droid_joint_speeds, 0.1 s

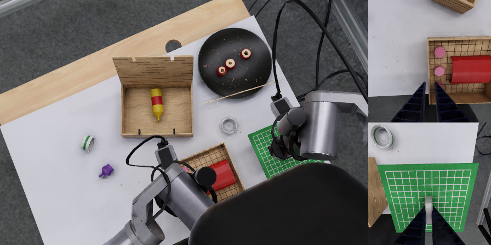R joints -10 -59 47 -124 -39 77 -31, 153 -253 103, 0 1 -100, -4 -100 -1, 12. L joints -23 19 -61 -113 17 100 21, 172 33 110, 8 -1 -100, -6 -100 0, 18. Camera 171 29 1129, 15 -7 -99, -43 -90 0

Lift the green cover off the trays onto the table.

[0.03, 0.27, 0.14, 0.71, 0.20, -0.41, -0.27, 1.00, -0.01, -0.01, 0.00, -0.01, 0.00, 0.02, -0.02, 0.82]
